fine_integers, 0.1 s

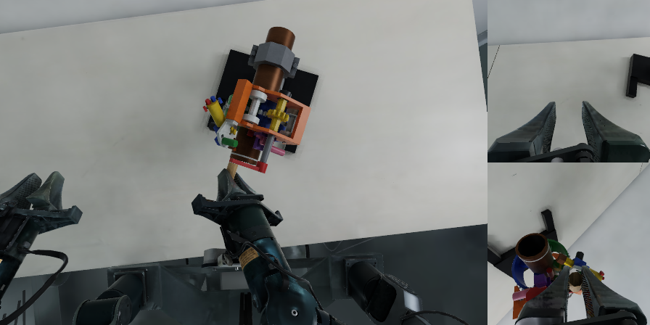R 278 14 274, 70 31 -64, 28 71 65, 15. L 291 316 292, 74 3 -67, 4 -100 -1, 34. Camera 296 -17 696, 2 1 -100, -5 -100 -1
27809,1399,27430,6956,22741,7250,1546,29112,31586,29160,-28541,-473,-12641,3407

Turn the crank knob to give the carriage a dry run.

26944,-921,29377,6654,22588,7287,0,29102,31607,29149,-28539,-487,-12645,3440
